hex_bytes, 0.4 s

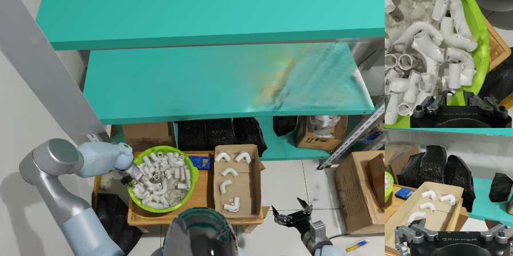R 330 1171 343, -23 56 79, 96 -1 29, 104. L -288 1328 474, 0 100 0, -64 0 -77, 30. Camera 1428, -2 87 50, 100 2 0

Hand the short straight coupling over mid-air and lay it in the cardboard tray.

8008008008008008000008887FD8958027FA800C1D
